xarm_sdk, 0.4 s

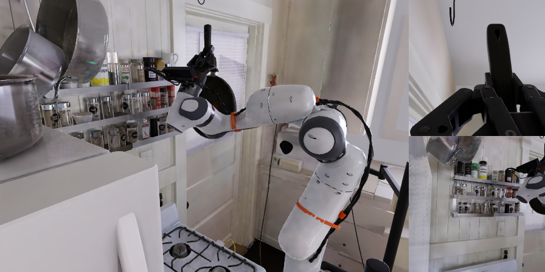R 462 -85 885, -1 -58 82, -100 1 0, 26. Camera -179 746 837, 60 -75 -28, -78 -62 0
arm.set_servo_cartesian([461.9, -84.7, 884.8, 0.1, -35.4, 89.2])
arm.set_gripper_position(247)

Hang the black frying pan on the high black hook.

arm.set_servo_cartesian([468.1, -73.4, 932.6, 0.3, -28.2, 89.2])
arm.set_gripper_position(1)
